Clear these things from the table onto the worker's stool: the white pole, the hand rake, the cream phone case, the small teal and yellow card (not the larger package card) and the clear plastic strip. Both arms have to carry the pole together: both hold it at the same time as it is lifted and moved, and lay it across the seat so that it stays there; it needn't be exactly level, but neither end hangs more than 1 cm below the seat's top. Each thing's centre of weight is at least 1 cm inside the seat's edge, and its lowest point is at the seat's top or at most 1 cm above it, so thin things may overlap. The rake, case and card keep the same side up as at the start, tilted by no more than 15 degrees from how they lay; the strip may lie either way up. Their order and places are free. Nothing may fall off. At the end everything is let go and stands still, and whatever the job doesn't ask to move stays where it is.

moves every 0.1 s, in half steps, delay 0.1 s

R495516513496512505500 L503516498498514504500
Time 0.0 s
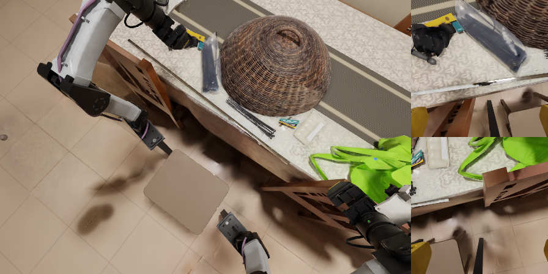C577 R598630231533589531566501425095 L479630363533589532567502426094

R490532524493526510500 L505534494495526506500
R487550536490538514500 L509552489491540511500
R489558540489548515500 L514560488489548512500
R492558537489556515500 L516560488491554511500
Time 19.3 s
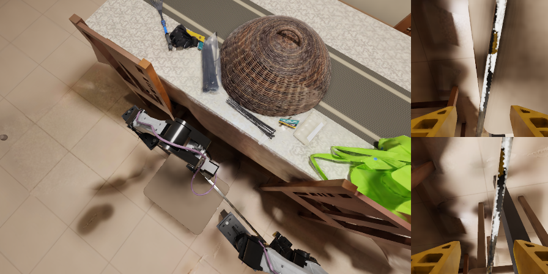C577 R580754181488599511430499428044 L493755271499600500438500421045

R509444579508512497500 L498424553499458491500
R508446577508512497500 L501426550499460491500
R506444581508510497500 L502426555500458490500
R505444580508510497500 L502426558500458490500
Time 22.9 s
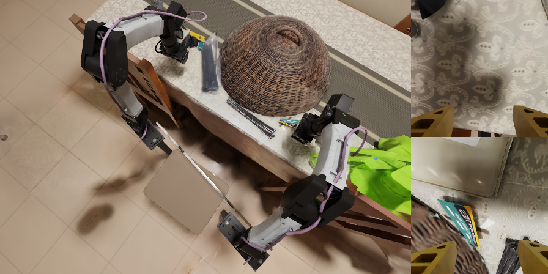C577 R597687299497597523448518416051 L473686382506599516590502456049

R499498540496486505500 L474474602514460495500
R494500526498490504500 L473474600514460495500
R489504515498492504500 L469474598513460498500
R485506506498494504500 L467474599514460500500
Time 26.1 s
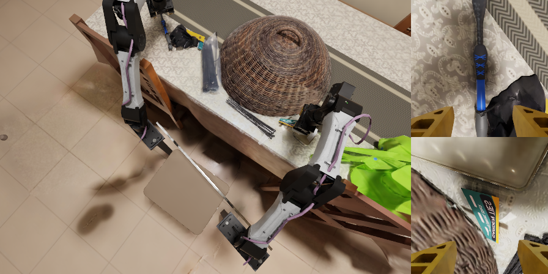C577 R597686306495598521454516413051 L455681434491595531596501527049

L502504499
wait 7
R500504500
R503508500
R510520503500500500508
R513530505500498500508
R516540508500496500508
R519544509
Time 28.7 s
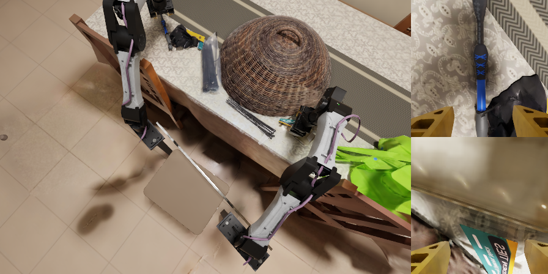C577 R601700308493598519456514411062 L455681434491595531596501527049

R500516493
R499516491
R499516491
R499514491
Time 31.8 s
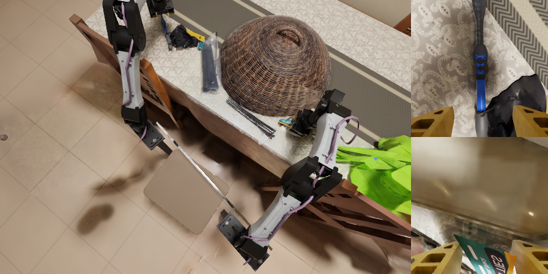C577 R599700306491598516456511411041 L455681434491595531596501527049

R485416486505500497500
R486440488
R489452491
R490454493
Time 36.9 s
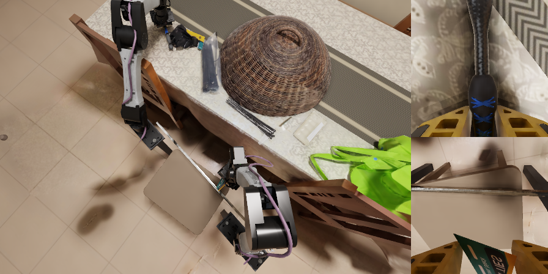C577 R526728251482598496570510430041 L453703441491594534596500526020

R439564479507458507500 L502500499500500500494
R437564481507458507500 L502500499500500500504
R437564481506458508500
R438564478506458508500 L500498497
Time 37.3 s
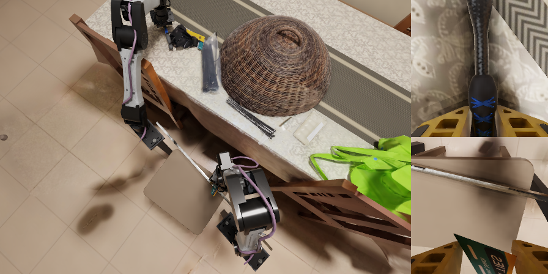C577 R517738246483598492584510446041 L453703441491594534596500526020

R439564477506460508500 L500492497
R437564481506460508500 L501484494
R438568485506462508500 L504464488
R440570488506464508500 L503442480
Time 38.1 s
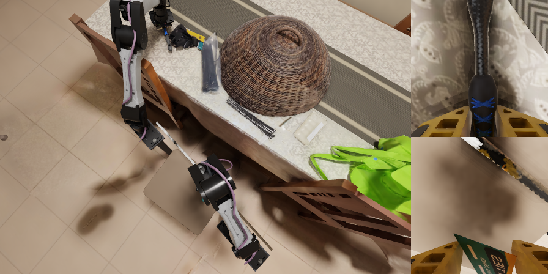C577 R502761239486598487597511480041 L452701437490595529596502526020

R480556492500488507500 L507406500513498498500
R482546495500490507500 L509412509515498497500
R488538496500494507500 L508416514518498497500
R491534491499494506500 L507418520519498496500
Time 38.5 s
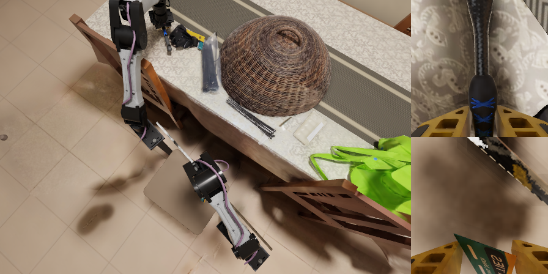C577 R500770239486598487598512485041 L453699434489596525597504526020

R495530486499496506500 L506420523522498497500
R495526486498496504500 L506422523522498497500
R495522489498496504500 L506422523522498497500
R496522491496496505500 L505426521521498495500
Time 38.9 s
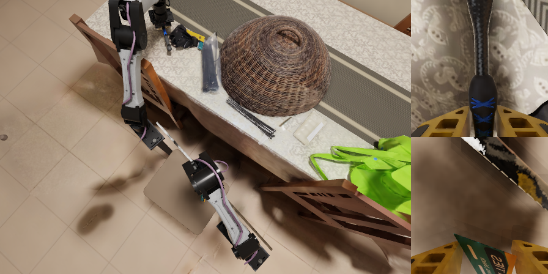C577 R500775239486598488598512485041 L453698434489596525597504526020

R496522488496496505500 L504440519518498497500
R498520487496496505500 L502464516512498499500
R498514484496496505500 L501490512504498499500
R498508484496496505500 L500510503
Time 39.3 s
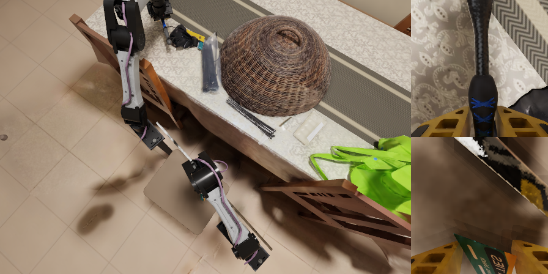C577 R499777239486598488598513486041 L454688437491594534596500526020

R498506487496498505500 L497514500
R500504486495498503500 L499516498
R498504484495498503500 L497516500
R500504486 L499514498
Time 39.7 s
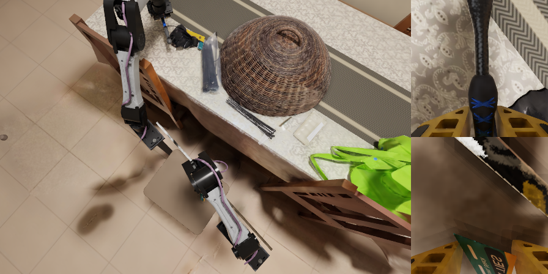C577 R499778239485598488598513486041 L454687437491594534596499527020

R499504488 L499514498
R500502493 L499514498
L499514498
L500514500
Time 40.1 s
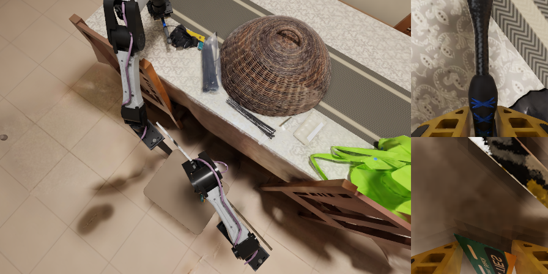C577 R499778238484598486598514486041 L453687437491594534596500527020

L499514498
L500510500
hold
hold
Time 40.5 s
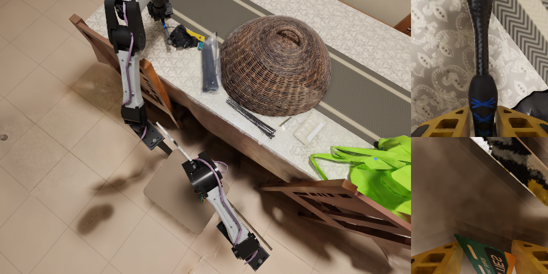C577 R499778238484598486598515486041 L453689437490594533596500527020

hold
hold
R500500500500500500519
R500500500500500500519
R500500500500500500512
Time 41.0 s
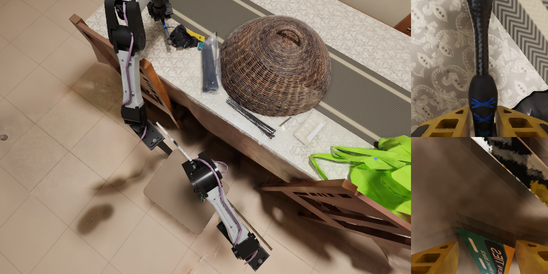C577 R499778238484598486598515487053 L453689437490594533596500527020

hold
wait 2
R501470502 L512486475503504500500
R504440502 L524474451503510500500
R502420506 L530464435500512500500
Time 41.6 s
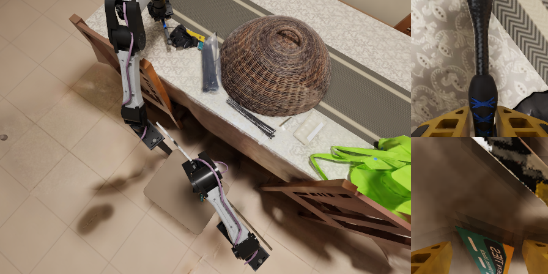C577 R500777237484598486598514486059 L454691436490594532596501526020

R506408523506502501500 L537438427504516499500
R515410531507506500500 L539422431510516497500
R525412529509508499500 L536428423509516496500
R544418530507512495500 L537440420506518498500
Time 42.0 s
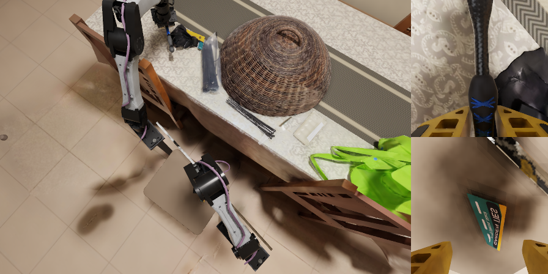C577 R500764238483598487598515486059 L460687424492594532598502520020

R558424530507514493500 L538454419504518499500
R564428531507514493500 L537462417503518498500
R567430536509514491500 L537468413503518498500
R567430533510512490500 L535466414503518498500
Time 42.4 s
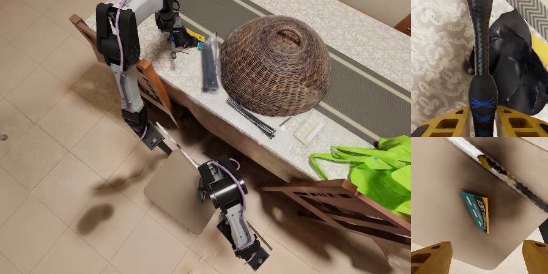C577 R508753241483598491597515479059 L467682412495594533599501511020

R569432532509512489500 L533468415505518497500
R571432528509512489500 L533470415505518497500
R574432529507512490500 L530476410503518498500
R574434526506512488500 L528480412503518498500
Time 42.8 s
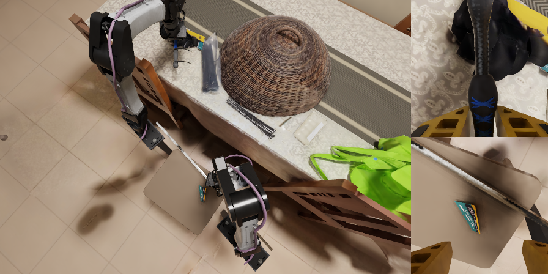C577 R517743246485599498595514472059 L473679399499594534600501501020

R573432524506512488508 L524484409503516498500
R571432521504512488508 L520488407502516499500
R571432521504512488505 L517488410502516499500
R572430525505514489506 L514490409502516499500
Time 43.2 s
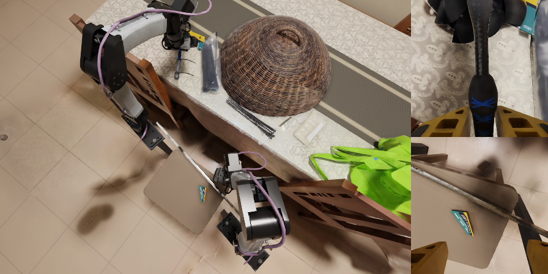C577 R527733250488599502593512465066 L479677385503594534599501489020

R572428530506514488506 L509494405502516499500
R572426532506514488500 L504498404500516500500
R572426532506512488506 L500502402500518500500
R574426531506514488506 L495504403500518500500
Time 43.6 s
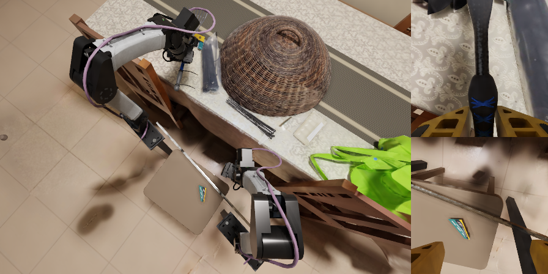C577 R537724255492599506590510458073 L483676371508593535598500478020

R572426530506514488500 L492506403500518503500
R574426529504514488506 L490508402500518503500
R575426530504514488506 L485510403498518504500
R576428532506514488500 L481514403498518504500
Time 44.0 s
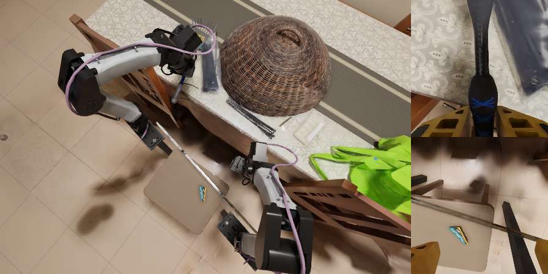C577 R547714260496600508587508451081 L485676357514593534594499465020

R576428532506514488506 L475514405498518504500
R577428533506512488506 L472516405498518504500
R579428535506512488500 L470518406497518507500
R581432538506512488506 L467520408497518507500
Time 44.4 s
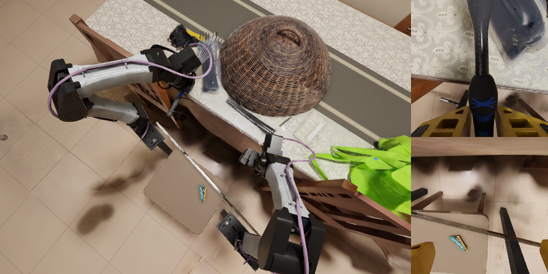C577 R557706265499599511583507445088 L486677341520593532588498452020

R581440536504512488506 L465522409499518508500
R580446534502510489500 L460522413500516507500
R582454533502510489500 L457524415500516507500
R583456534502510489500 L455524419500516507500
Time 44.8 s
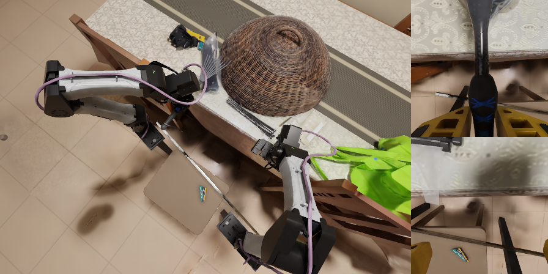C577 R568697273504599515580506440093 L485678325525593528579498439020

R584456536502510489500 L454526425501514509500
R585456538502508489500 L454528427501514509500
R585456538502508489500 L453530430503514508500
R584456536502508489500 L453530433505512507500
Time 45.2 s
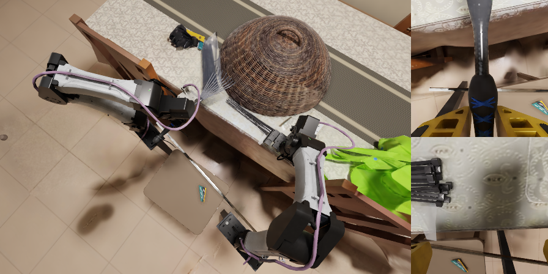C577 R580692280508598517578504437093 L482681309529593523568497427020

R584458536502508489500 L453532437506514505500
R584458536502508489500 L454534442506512505500
R586460535501508492500 L456538448509512506500
R586460535501508492500 L460542450509514506500
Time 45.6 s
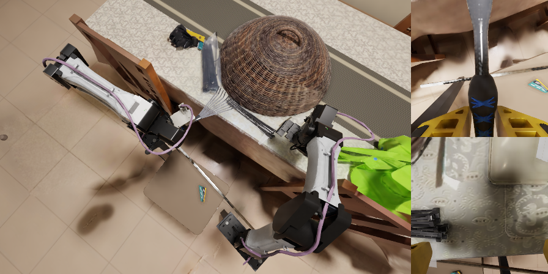C577 R592687288512597519576503435093 L478684294531594517556496417020

R586460535500508490500 L466544448510516503500
R584462532500508490500 L470544450508518501500
R574466526500506490500 L473550451507520500500
R567470519500506493500 L475552454506522498500
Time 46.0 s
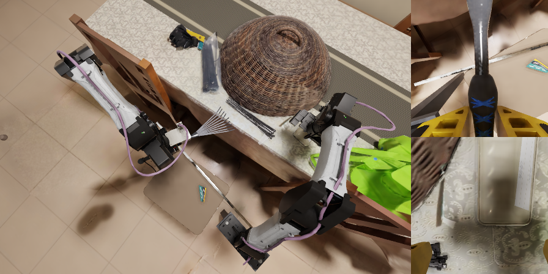C577 R604682296516596521574503433094 L473690281531594513542499409020

R561472513498506494500 L478556455508524497500
R545478505498506494500 L480560458508526497500
R527486493497506495500 L483564458507528495500
R514492485496504498500 L484564460505528497500
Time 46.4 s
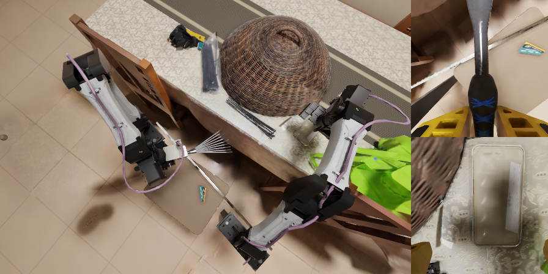C577 R611679300518596522573502432094 L470698269533594508527499404020

R515490490 L485566462505530497500
R518488495501504494500 L487568460505532497500
R519488496501504494500 L486570463505534497500
R519488496501504494500 L488572462505536497500
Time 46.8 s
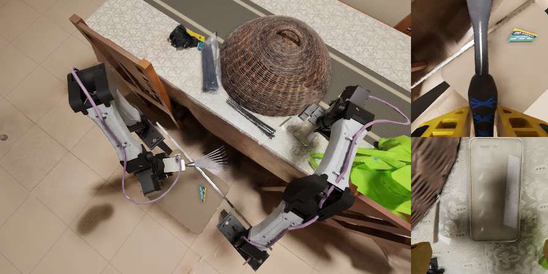C577 R610679299517597520573501432094 L467709260534594503512498401020

R516490498 L488574462505536497500
R509496499 L486574463505536497500
L486574463505536497500
R498504501 L486572463503536498500
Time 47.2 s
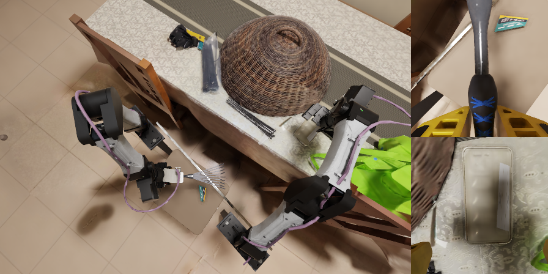C577 R613678299520596520572500430094 L465721252535594498495500400020

L488570459502536499500
L489568454500536497500
L487568448499536498500
L485568447497536500500
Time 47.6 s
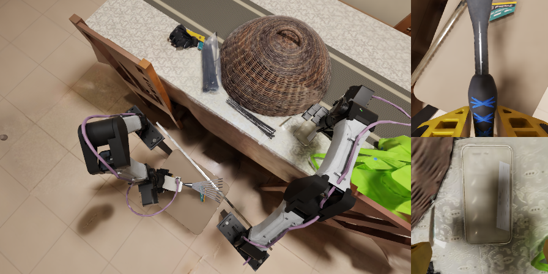C577 R613678299519596520572500430094 L463733246535593494479501402020

L484572453500534500500
L483574458501534502500
L482574461501534502500
L483576465503532500500
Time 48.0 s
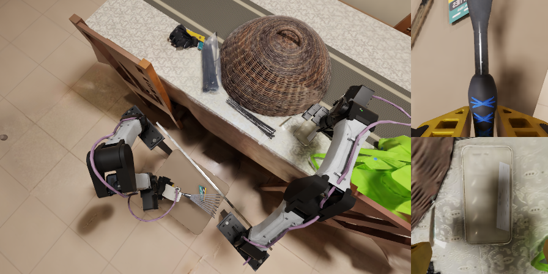C577 R613678299519596520572500430094 L461745236534593487465500406020

L484576470503532500500
L483578473504530502500
L485580482504526502500
L486578490504522502500
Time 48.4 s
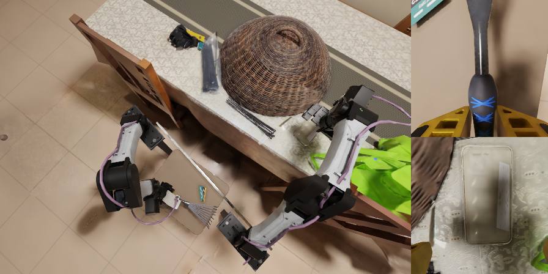C577 R613678299519596520572500430094 L460758229533593482453500412020

L487572499504518502500
L487558506504514502500
L490546510504510502500
L491538511504508502500
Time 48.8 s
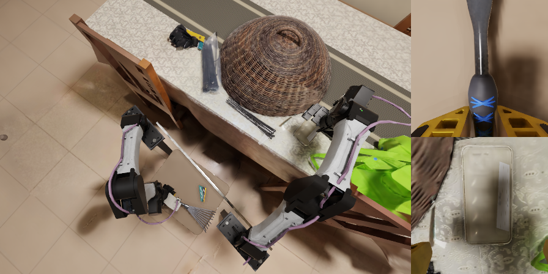C577 R613678299519596520572500430094 L459769227531593480447499415020

L492534516507508503500
L491530519507506503500
L492528523507506503500
L491526526507504503500
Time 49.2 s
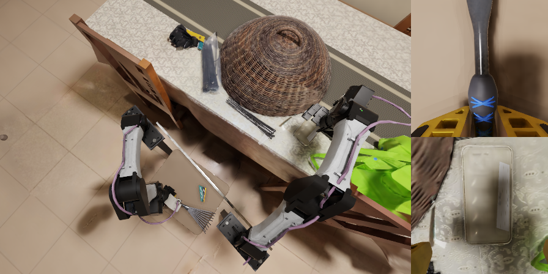C577 R613678299519596520572500430094 L459774225531592478446498416020

L491524526508506501500
L490524524510504503500
L492520523508504501500
L490516524507504503500
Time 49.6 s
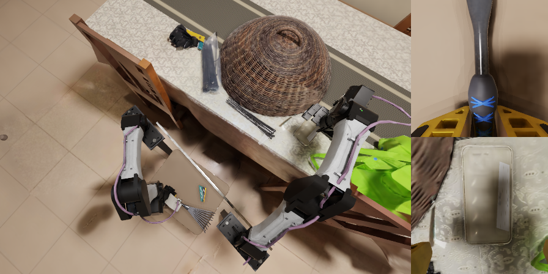C577 R613678299519596520572500430094 L459777225531592478446498416020

L491512529510504503500
L492510530510504503500
L492508530510504503500
L492508530510504503500
L492508530510504503500
L492508530510504503500
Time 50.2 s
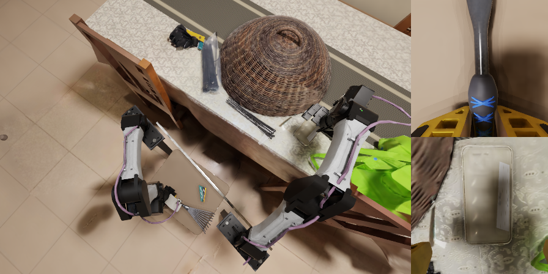C577 R613678299519596520572500430094 L459778225531592478446498416020

L493506525508504501500
L497504517
L499502508
hold
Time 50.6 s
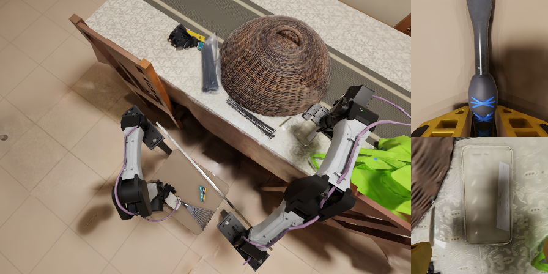C577 R613678299519596520572500430094 L458779228530593480444500417020

hold
hold
hold
hold
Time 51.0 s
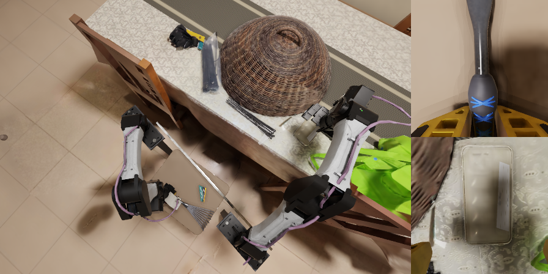C577 R613678299519596520572500430094 L458779228530593481444501417020

hold
R500502500 L500500500500498500540
L500500500500498500540
R504516502 L500500500500498500525
R505528504
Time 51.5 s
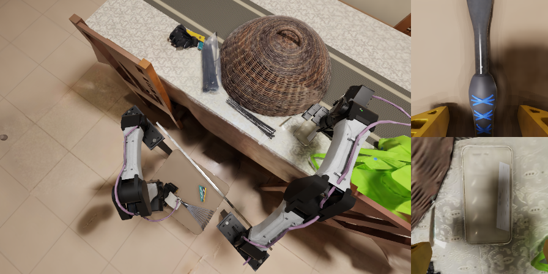C577 R613678299520596520572500430094 L458779228530593481444501417058

R512558506
R516586508
R519590509
R521596512
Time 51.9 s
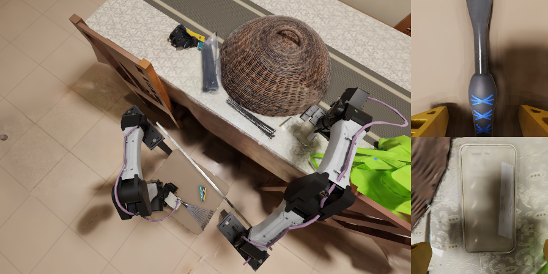C577 R614685300520596520572500430094 L458779228530593481444501417059

R521596512
R517572510
R513558508
R509544506
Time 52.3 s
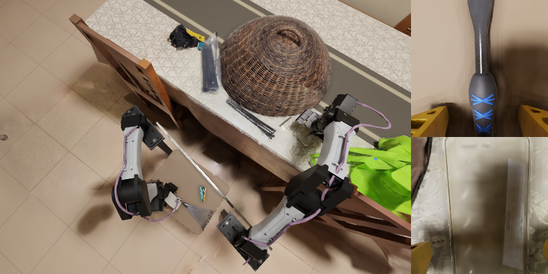C577 R616697301519596519571499430094 L458779228530594481444501417059

R507536503
R504536499
R502532496
R501528494
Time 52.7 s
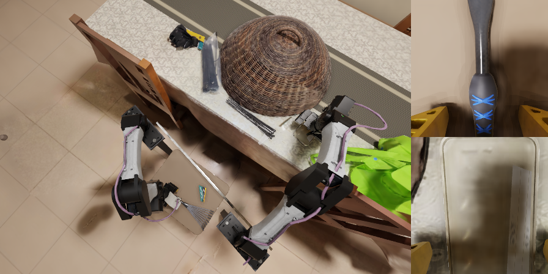C577 R617700302521596521571500430094 L458779228530593481444501417059

R500526493
R499524491
R497524490
R497522490
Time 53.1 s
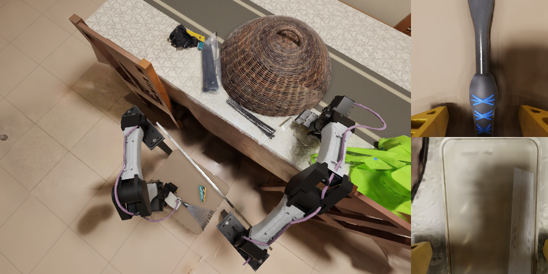C577 R617700302521596521571500430094 L458779228530593481445501417059

R500518493498500501493
R500512497500500500493
R500506500500500500486
R499504498500500500486
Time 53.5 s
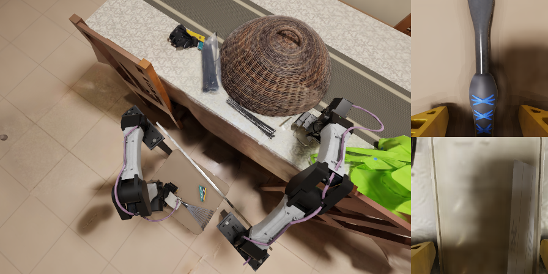C577 R617703301520596520571500430085 L458779228530593481444501417059

R498504497498500501486
R498504497498500501486
R498504497498500501493
R498504497498500501493
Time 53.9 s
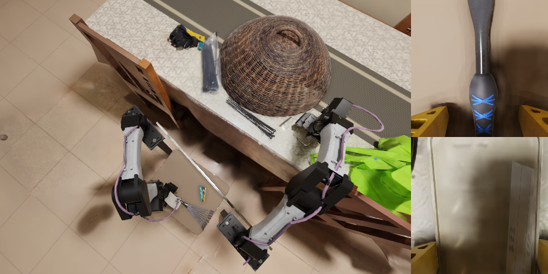C577 R617703302521596521572500430078 L458779228530593481445501417059

R497500495498500501493
R497498495
R493484493
R489472491
R484456487
R481444487
R480436485
R484428487
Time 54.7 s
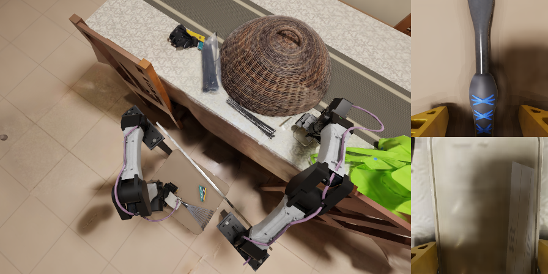C577 R616702300520596519572499430078 L458779228530593481445501417059

R487424492
R492422499507500495490
R495420503508500494490
R495420506510500493490
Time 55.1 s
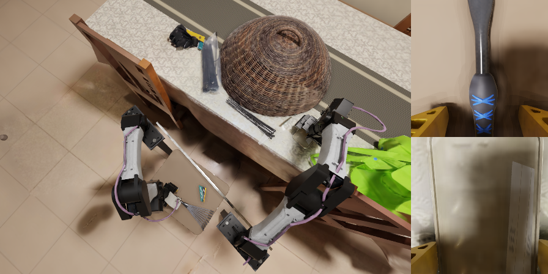C577 R614700298517597516572499430078 L458779228530593481445501417059

R495420506511500495490
R497420510511500495490
R496424512511500495490
R499428513511500492490
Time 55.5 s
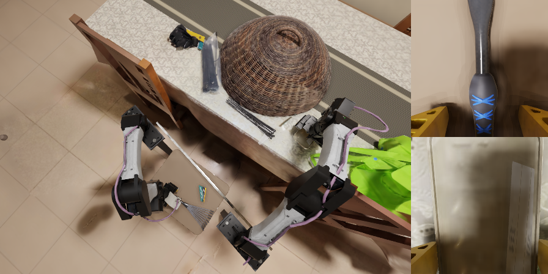C577 R614698296517597515572498430078 L458779228530593481445501417059

R502428516513500491490
R503428518513500491490
R503430518513500491490
R503430518514500492490
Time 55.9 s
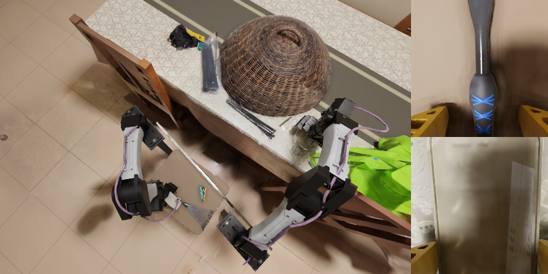C577 R613698296516598514572498430078 L458779228530593481445501417059

R503436518514500492490
R502452516511500495490
R500480510
R498504504
